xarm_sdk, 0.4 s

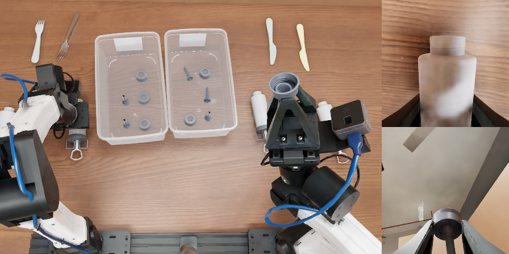R 188 -104 528, 34 34 88, 94 -17 -29, 31. L 333 316 20, 19 1 -98, 8 -100 1, 44. Camera 22 35 892, 32 -4 -95, -1 -100 4
right.set_servo_cartesian([188.0, -103.7, 528.4, -18.4, -22.2, -93.3])
right.set_gripper_position(283)
left.set_servo_cartesian([333.4, 315.8, 20.1, 179.4, -11.1, 5.0])
left.set_gripper_position(395)

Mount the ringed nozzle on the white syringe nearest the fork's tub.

right.set_servo_cartesian([188.0, -103.8, 528.3, -18.4, -22.2, -93.4])
right.set_gripper_position(218)
left.set_servo_cartesian([333.8, 316.2, 23.5, 179.7, -11.1, 4.9])
left.set_gripper_position(328)
